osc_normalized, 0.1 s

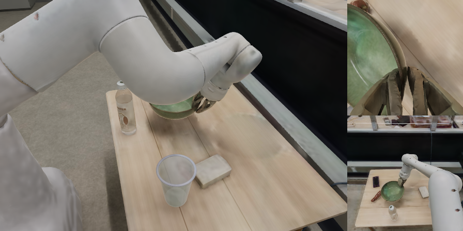R 640 22 86, -29 30 -91, 62 -66 -42, 6. Camera 334 -622 621, 25 74 -62, 95 -32 0

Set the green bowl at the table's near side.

[-0.009, -0.087, 0.003, 0.000, 0.000, 0.000, 1.00]
